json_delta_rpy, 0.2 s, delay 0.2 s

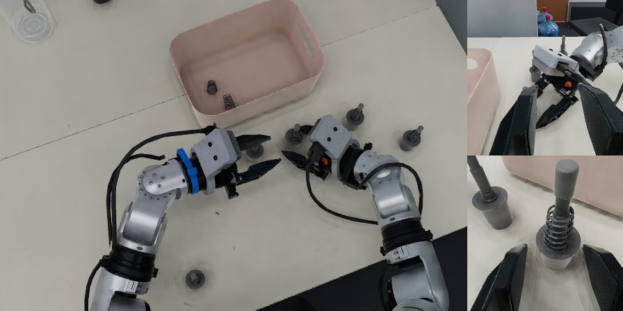R 354 -189 15, 69 54 -48, 61 -79 -2, 48. L 313 -117 148, 5 -98 -18, -100 -5 2, 33. Camera 73 17 954, 29 -10 -95, -32 -95 0

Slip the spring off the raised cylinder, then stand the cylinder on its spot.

{"right": {"position": {"x": 0.1, "y": -0.1, "z": 1.1}, "rotation": {"roll": 0.1, "pitch": -0.2, "yaw": 0.0}, "grip": 0.15}, "left": {"grip": 0.42}}
